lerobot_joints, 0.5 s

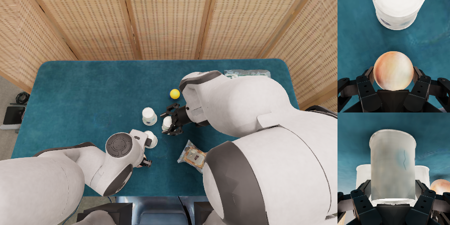R joints 22 21 -9 -138 79 126 -15, 423 -19 62, -9 75 -65, -100 -10 2, 69. L joints -37 -2 7 -172 3 170 -57, 262 94 43, 0 1 -100, -36 -93 -1, 61. Camera 161 -41 851, 37 0 -93, -1 -100 -1
{"right_j1.pos": 21.7, "right_j2.pos": 20.5, "right_j3.pos": -9.4, "right_j4.pos": -137.7, "right_j5.pos": 78.9, "right_j6.pos": 126.3, "right_j7.pos": -15.2, "right_grip.pos": 81, "left_j1.pos": -36.9, "left_j2.pos": -2.0, "left_j3.pos": 7.1, "left_j4.pos": -172.1, "left_j5.pos": 3.0, "left_j6.pos": 169.6, "left_j7.pos": -56.9, "left_grip.pos": 72}

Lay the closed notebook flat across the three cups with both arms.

{"right_j1.pos": 21.1, "right_j2.pos": 20.3, "right_j3.pos": -9.0, "right_j4.pos": -138.2, "right_j5.pos": 80.1, "right_j6.pos": 126.3, "right_j7.pos": -17.4, "right_grip.pos": 100, "left_j1.pos": -36.8, "left_j2.pos": -1.5, "left_j3.pos": 6.8, "left_j4.pos": -172.2, "left_j5.pos": 2.3, "left_j6.pos": 170.7, "left_j7.pos": -56.9, "left_grip.pos": 100}
